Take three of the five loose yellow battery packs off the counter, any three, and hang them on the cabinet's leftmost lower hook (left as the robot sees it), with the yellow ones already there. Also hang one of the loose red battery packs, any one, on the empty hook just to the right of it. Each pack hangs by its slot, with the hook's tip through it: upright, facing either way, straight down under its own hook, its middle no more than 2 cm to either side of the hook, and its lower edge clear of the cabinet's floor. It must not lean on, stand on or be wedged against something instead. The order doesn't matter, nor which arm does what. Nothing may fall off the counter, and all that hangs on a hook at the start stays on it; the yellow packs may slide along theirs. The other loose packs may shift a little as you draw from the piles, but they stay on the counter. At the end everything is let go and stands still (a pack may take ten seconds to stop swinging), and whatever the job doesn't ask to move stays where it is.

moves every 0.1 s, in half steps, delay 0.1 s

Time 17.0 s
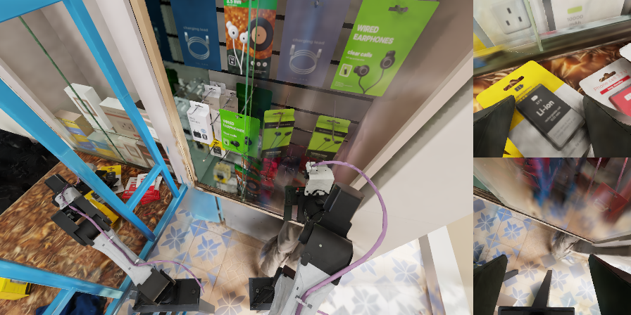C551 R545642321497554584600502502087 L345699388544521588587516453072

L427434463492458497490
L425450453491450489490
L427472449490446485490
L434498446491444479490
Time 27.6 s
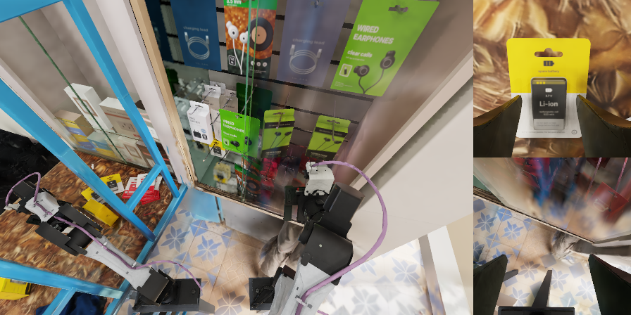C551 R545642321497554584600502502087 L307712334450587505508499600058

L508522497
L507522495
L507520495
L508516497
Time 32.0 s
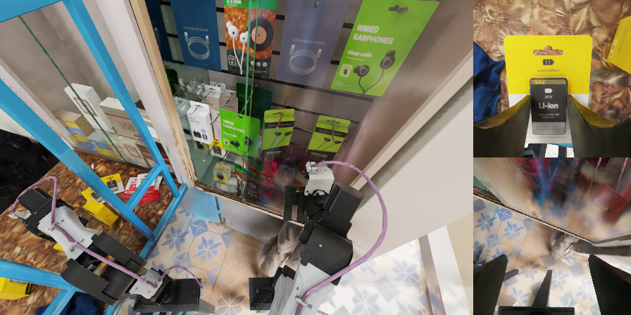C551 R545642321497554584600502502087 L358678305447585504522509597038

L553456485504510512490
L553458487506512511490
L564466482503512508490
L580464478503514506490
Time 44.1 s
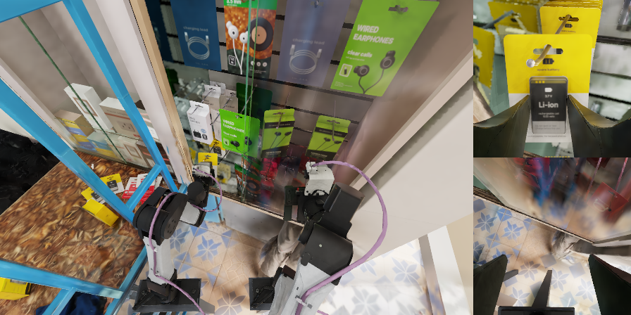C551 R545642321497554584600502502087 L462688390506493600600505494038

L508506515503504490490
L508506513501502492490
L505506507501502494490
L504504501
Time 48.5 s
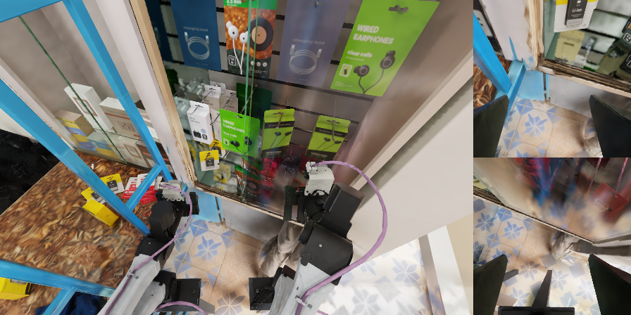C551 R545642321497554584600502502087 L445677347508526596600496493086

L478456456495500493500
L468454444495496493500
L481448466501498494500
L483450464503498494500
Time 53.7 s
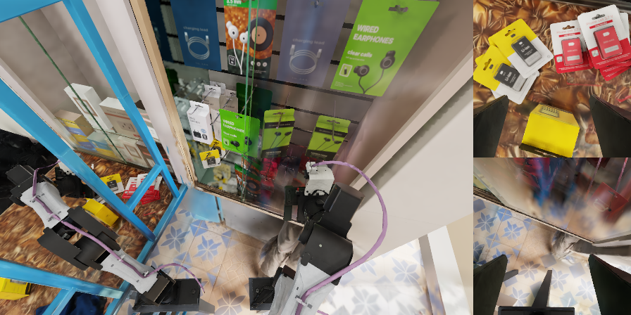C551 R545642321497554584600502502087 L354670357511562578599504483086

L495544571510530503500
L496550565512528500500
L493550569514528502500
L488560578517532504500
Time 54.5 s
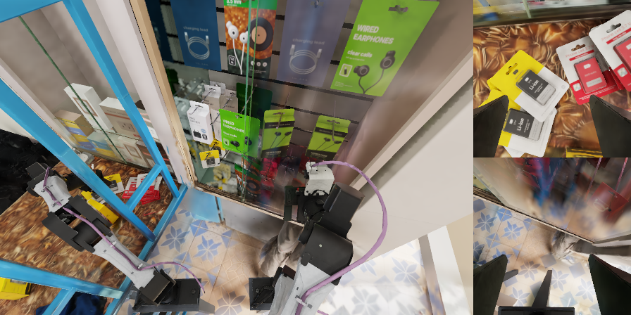C551 R545642321497554584600502502087 L349685373528555579592507462086

L492568545514522502500
L496562535514518502500
L496550529514516502500
L497546527512514502500
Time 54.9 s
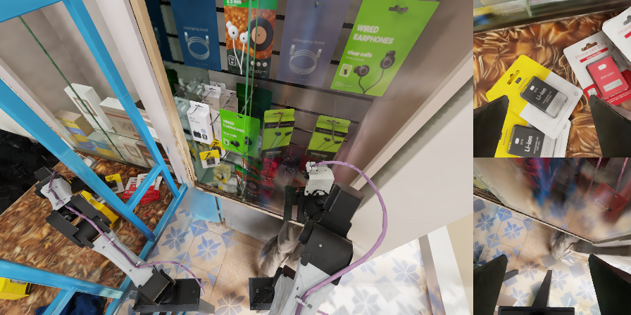C551 R545642321497554584600502502087 L346695378533552579589510456086

L497550523510512501500
L499546520508510501500
L498538518508510501500
L498534518508508501500
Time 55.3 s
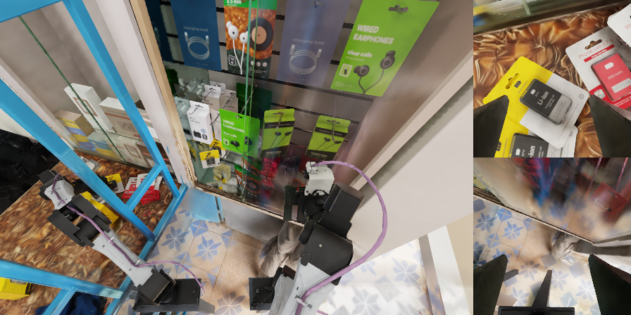C551 R545642321497554584600502502087 L346700379536550579588511453086

L498534518508508501500
L498536516508508499500
L500540516506508499500
L500536514506508499500
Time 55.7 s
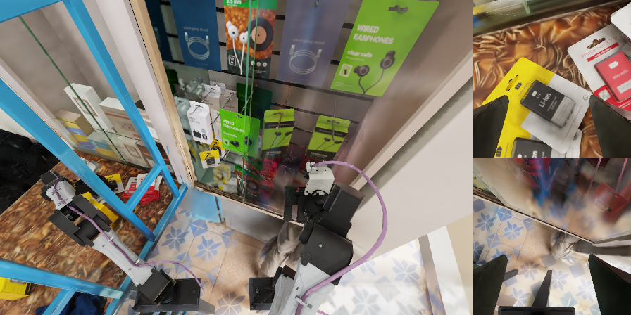C551 R545642321497554584600502502087 L345702380537549579587513452086

L500526512506506499500
L500520512506506499500
L500518512506504499500
L500520512506504499500
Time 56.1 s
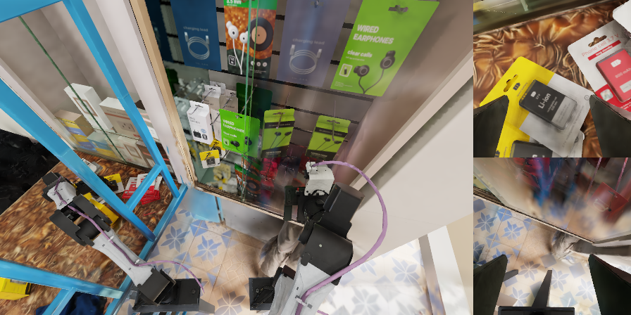C551 R545642321497554584600502502087 L345703380537548579586513451086

L501522510504504497500
L503522508
L503512506
L503500504
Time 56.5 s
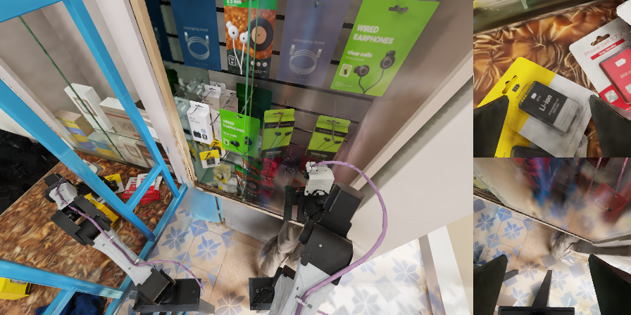C551 R545642321497554584600502502087 L345707381539547579586513450086

L501492504
L502494502
hold
hold
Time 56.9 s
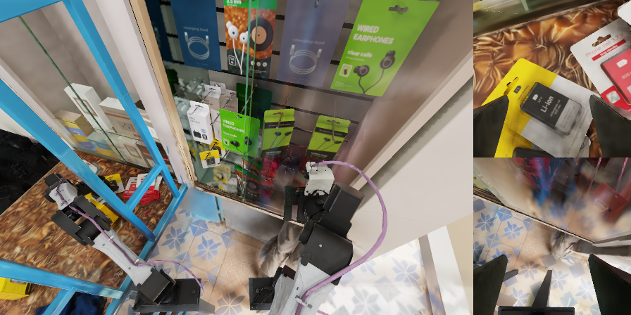C551 R545642321497554584600502502087 L345706382539546580586514450086

hold
L502508498498500502500
L502512498
L502518498
L501524496
L500526498
L502530498
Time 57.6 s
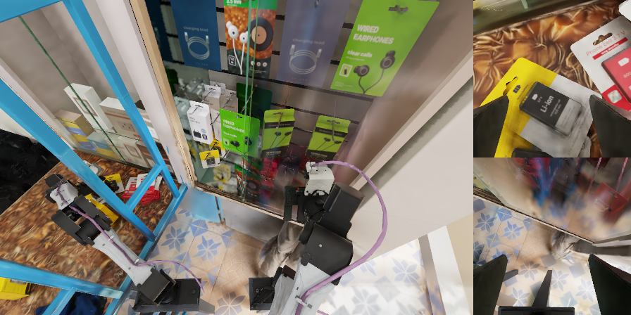C551 R545642321497554584600502502087 L345707382539546580585515450086

L500532498
L503532496
L503530496494500499500
L503526496
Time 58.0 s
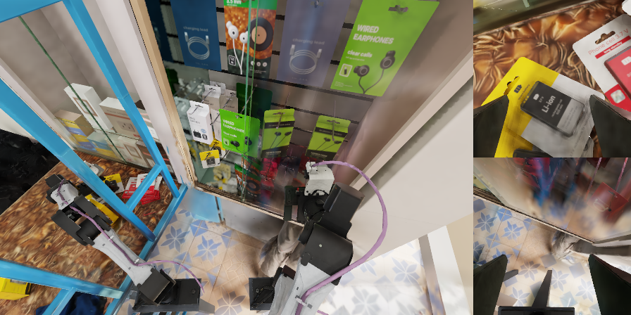C551 R545642321497554584600502502087 L344708382538546580585516450086

L503526496
L503522496
L501520496
L501518496
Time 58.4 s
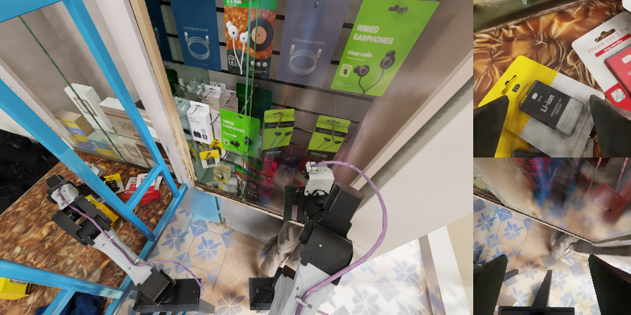C551 R545642321497554584600502502087 L344709382538546580585516450086

L504516497
L504510497
L504508497
L504508497
L504508497
L502508498
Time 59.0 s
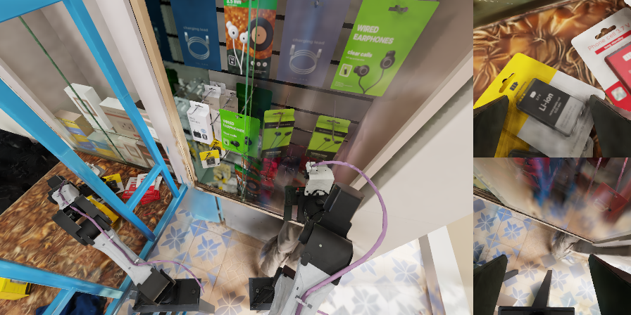C551 R545642321497554584600502502087 L344710382539547580585515450086

L502506498
L502506498
L500506498
L500506498
L498504498
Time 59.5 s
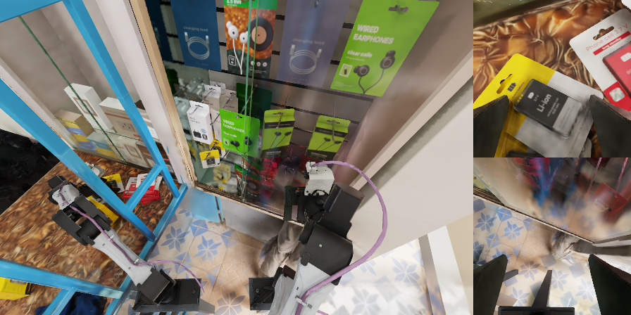C551 R545642321497554584600502502087 L345710382539546580585515450086

L498506498
L498504498498500500460
L498504498498500500460
L496504501498500502460
L496502501500500502460
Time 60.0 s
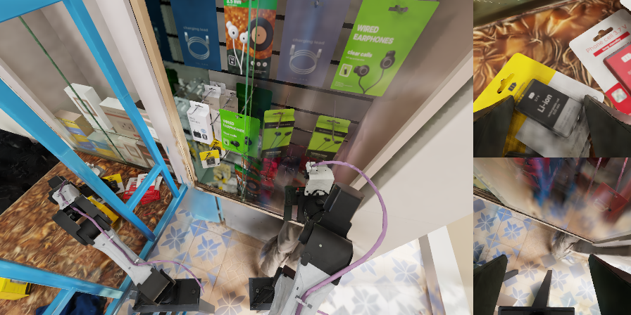C551 R545642321497554584600502502087 L345710382540546579585514450074

L496502501500500502460
L496502501
L496502501
L496502501
L496502501
L496502501
L496502501
L496502501
L496502501
L496490501
L496478501504500499490
L496452501510502497490
L494426501514502496490
L491428505516502498490
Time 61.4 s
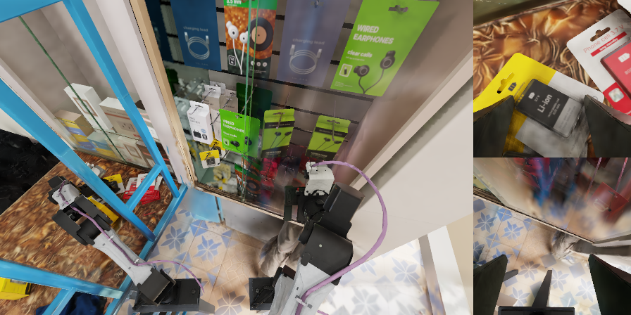C551 R545642321497554584600502502087 L346710381541547578585511449075

L487432512518502502490
L488438514518502502490
L489440511518502502490
L489442511518502502490
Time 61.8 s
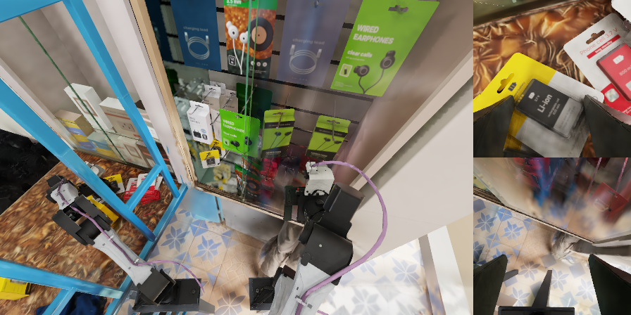C551 R545642321497554584600502502087 L347709380541547578585510449075

L489442511518502502490
L491448509516502502490
L495458505512502500490
L496470501508500499490
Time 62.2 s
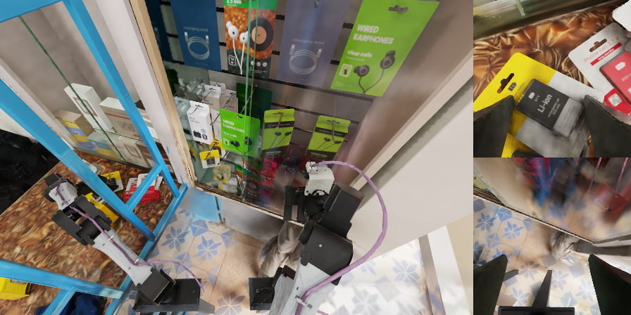C551 R545642321497554584600502502087 L346705382542544580585513449075

L496478501
L498486500
L498488500
L498490500
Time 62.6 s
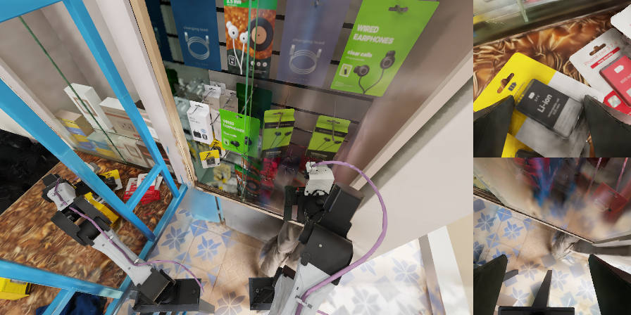C551 R545642321497554584600502502087 L346703382542541581585513449075

L498490500
L498490500
L498492500
L498494500
hold
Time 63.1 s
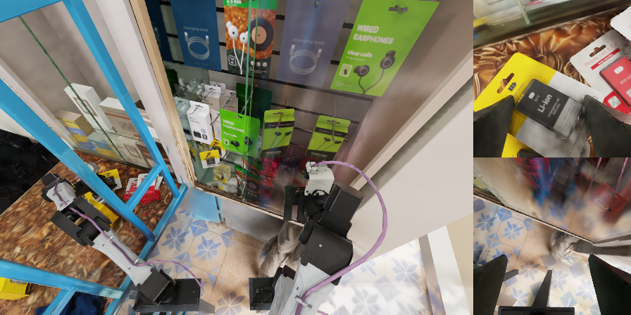C551 R545642321497554584600502502087 L346702382542541581585514449075

hold
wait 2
L492498499498496502490
L484494498498492502490
L471488492496484503490
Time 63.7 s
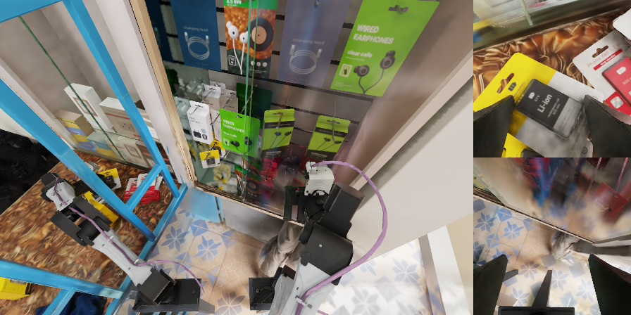C551 R545642321497554584600502502087 L345701383541541582585516450075

L464486487494478499490
L450488474491468495490
L439492468491460493490
L455504467489466489490
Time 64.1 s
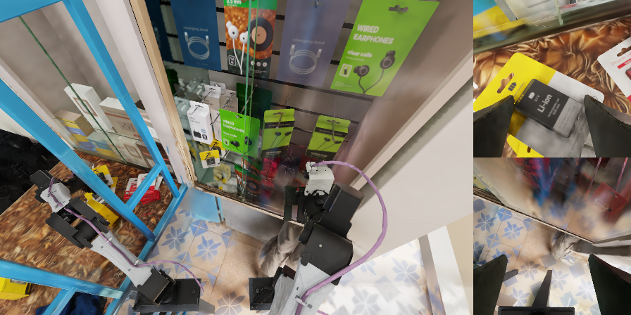C551 R545642321497554584600502502087 L336694382528540587589524460075

L457510461488462485490
L450510458491458489490
L465516464490466487490
L462512453490462487490
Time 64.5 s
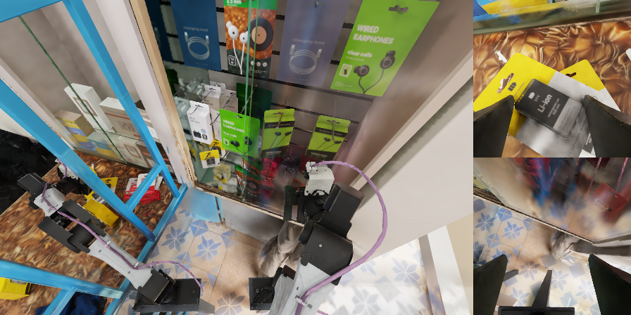C551 R545642321497554584600502502087 L326691377512541591594524477075

L455512447492456489490
L451510436494450489490
L450510428496444488490
L456514423498444486490
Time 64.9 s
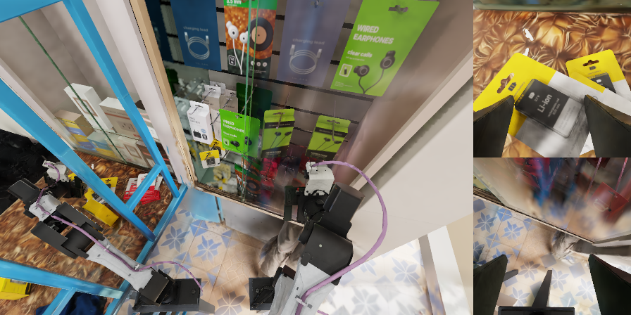C551 R545642321497554584600502502087 L318688370492539592597525498075

L461520420498444484490
L467524418500444484490
L471526415502442486490
L478526412504442487490
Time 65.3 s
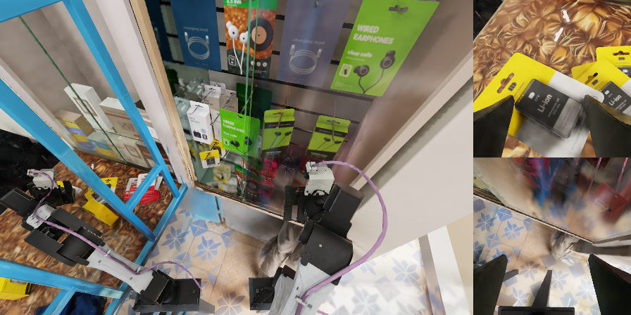C551 R545642321497554584600502502087 L311685358468536588594524524075

L484528409506442487490
L496532406508442485490
L505536402510442485490
L520542403510444485490
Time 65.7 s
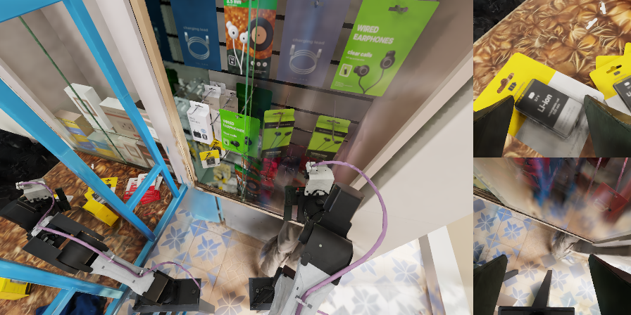C551 R545642321497554584600502502087 L310684344446530579584521549075

L530546405512446486490
L525544428508458487490
L534552435508460485490
L542556436508462487490
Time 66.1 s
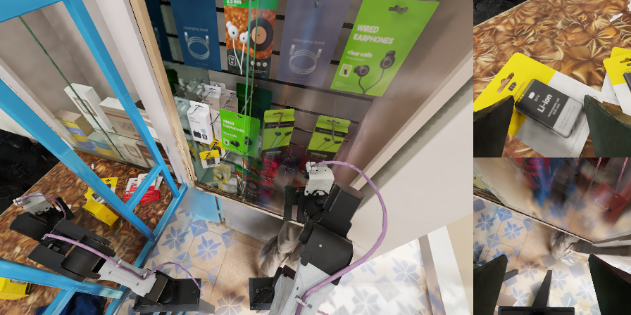C551 R545642321497554584600502502087 L314685332431526567572515568075

L550560435510462487490
L551572439510464487490
L551584445508466487490
L550592451508470485490
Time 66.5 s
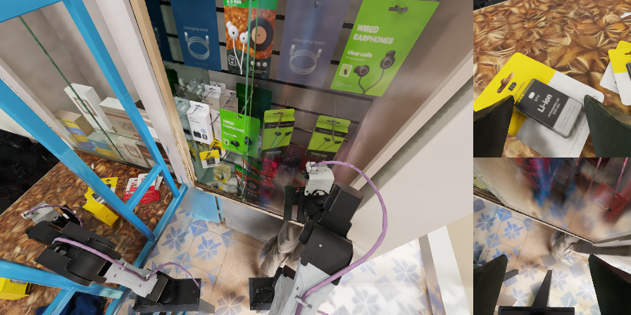C551 R545642321497554584600502502087 L322690324422521558561509579075

L539580463504476485490
L521580479500482486490
L511586489498488486490
L509596493496490484490
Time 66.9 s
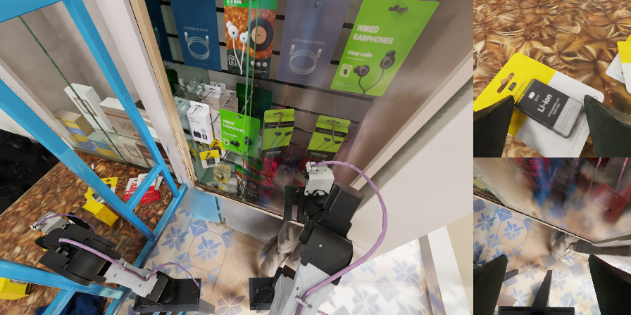C551 R545642321497554584600502502087 L326695319416518552553504585075

L513598494494492483490
L513586494494494485490
L514576496494496487490
L514572498494496487490
